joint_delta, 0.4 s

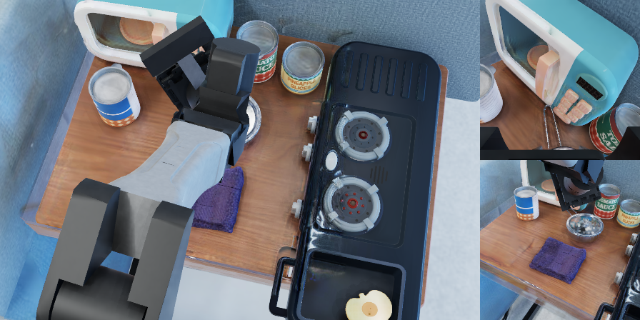R joints -5 98 54 3 -29 -40, 433 24 74, 69 43 -58, 65 -72 24, 44. Camera 8 -120 859, 38 9 -92, 22 -98 0

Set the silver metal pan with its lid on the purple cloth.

R499514491521482486501
